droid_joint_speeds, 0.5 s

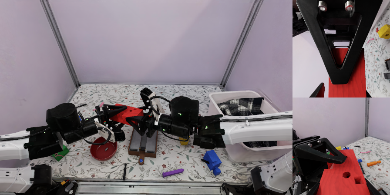R joints 73 87 58 20 8 11, 162 60 286, 43 89 -14, 88 -45 -16, 60. L joints -61 52 30 18 -4 76, 172 96 282, 52 -85 -6, -22 -6 -97, 50. Camera -172 9 649, 77 2 -64, 2 -100 -1

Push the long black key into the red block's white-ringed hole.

[0.00, -0.01, -0.01, 0.02, 0.01, 0.00, 0.79, -0.02, -0.45, -0.03, -0.43, -0.01, -0.01, 0.48]
